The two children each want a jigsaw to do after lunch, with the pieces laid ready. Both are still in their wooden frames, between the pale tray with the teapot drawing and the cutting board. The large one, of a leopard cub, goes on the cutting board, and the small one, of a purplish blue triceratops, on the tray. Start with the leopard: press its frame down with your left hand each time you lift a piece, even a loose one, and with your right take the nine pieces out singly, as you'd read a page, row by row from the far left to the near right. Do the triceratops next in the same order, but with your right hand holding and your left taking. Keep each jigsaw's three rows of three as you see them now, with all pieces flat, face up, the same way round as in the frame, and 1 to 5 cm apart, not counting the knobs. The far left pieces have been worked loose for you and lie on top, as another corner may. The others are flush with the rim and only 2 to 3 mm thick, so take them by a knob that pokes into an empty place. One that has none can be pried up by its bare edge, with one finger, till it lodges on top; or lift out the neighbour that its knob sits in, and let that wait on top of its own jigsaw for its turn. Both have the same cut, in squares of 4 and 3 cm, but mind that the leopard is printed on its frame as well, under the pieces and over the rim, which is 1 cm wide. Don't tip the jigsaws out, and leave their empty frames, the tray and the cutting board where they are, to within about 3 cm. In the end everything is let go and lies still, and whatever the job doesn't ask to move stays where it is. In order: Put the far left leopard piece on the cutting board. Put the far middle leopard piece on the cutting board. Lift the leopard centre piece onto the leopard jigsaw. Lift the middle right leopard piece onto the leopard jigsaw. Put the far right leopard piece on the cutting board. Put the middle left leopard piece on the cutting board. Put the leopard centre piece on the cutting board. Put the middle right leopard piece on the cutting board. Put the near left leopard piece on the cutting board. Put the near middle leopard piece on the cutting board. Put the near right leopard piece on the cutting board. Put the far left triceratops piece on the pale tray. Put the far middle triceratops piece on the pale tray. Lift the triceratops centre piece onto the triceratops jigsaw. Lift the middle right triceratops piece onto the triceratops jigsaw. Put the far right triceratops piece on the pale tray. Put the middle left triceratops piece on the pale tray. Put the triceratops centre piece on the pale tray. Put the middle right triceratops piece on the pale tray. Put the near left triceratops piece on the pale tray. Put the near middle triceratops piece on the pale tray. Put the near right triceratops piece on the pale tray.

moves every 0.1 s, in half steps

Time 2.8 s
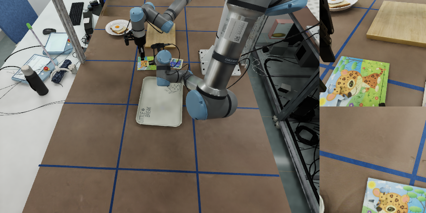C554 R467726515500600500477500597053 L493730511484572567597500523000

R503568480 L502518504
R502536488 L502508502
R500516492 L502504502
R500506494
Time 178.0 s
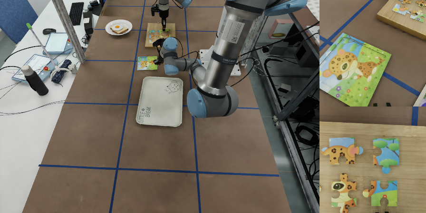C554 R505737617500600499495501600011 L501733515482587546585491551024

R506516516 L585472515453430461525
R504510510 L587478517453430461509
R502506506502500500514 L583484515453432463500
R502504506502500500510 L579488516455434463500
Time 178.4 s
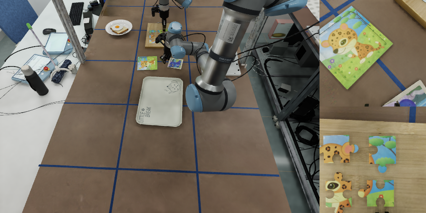C554 R506739618500600500495500600011 L511731517487597522565492575041

R502502504502500500510 L568494514459440467500
R502502504502500498510 L562500512465446471500
R502500502500500498509 L548508508471458477500
L534518505477466483500
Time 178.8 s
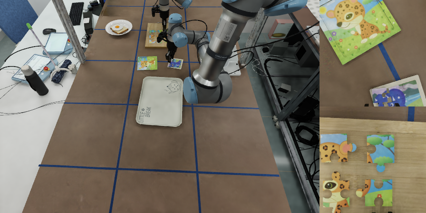C554 R506739619500600500495500600020 L518731519496600505546497589041

L522514503486478488500
L512510502492486492500
R496498500 L506506502496494496500
L504502500
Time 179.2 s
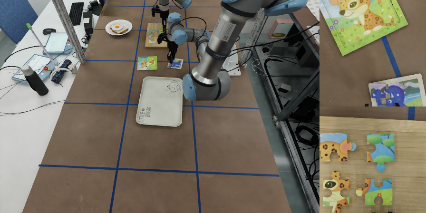C554 R506739619501600500495500600021 L520733519500600500539500592041

hold
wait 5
R502488498
R502476498
R507460482500498504500
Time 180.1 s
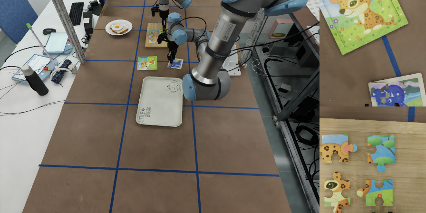C554 R506738619500600500495500600021 L520733519500600500539500592041

R513448466498496508500
R526450433497492516500
R539456405493488522500
R550468376491482530500
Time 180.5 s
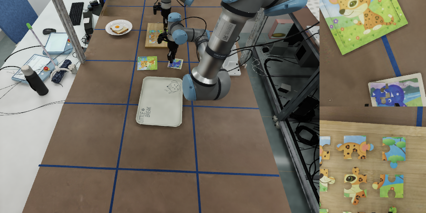C554 R508732612495600498492501600021 L520733519500600500539500592041

R558478356489478536500
R561486342485474542479
R565490334483472547479
R565492328482470551479
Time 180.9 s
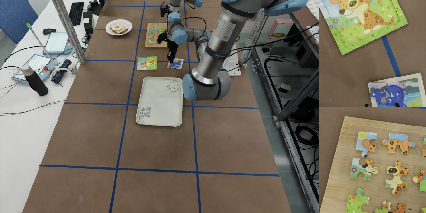C554 R515731594478597492481504598016 L520733519500600500539500592041

R567492326482468555490
R567492326480468555488
R569492326480466557500
R569494328482466555500
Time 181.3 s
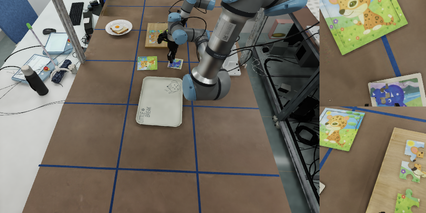C554 R522730573459589480467506594000 L520733519500600500539500592041

R569494328482468555500
R569496330484470551500
R569496332484472549500
R565498344485476542500
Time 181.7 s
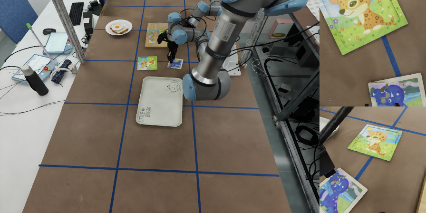C554 R530729552444576468454504589000 L520733519500600500539500592041

R560498356487478536500
R548510384491484528500
R539520409493486522500
R528520439496492514500
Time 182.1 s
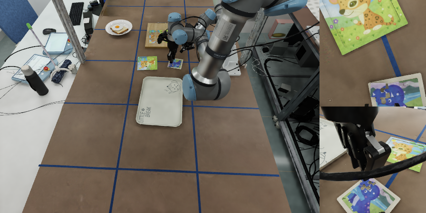C554 R536730537437567460447501585000 L520733519500600500539500592041

R517516463498494508500
R511510480
R506506490
R504504496
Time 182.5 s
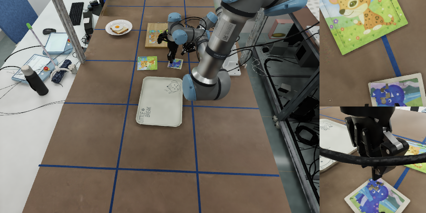C554 R537732534436565458445500584000 L520733519500600500539500592041

R504502498
hold
hold
hold
